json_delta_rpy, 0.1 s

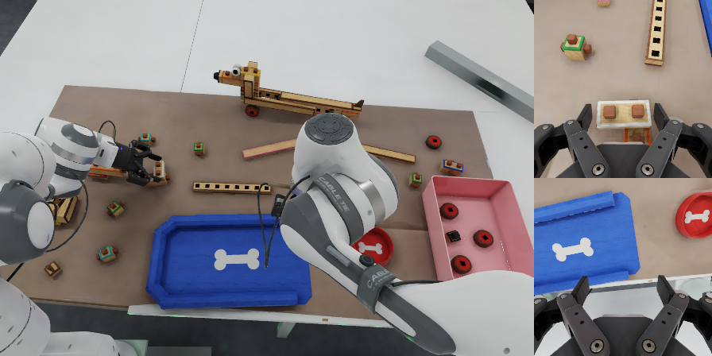R 309 -80 257, 0 0 -100, -10 -99 0, 87. L 559 361 44, 14 -69 -71, -98 -20 0, 79. Camera 0 -1 975, 51 1 -86, 6 -100 2

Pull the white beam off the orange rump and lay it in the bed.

{"left": {"position": {"x": 0.3, "y": 0.1, "z": 0.2}, "grip": 0.45}}
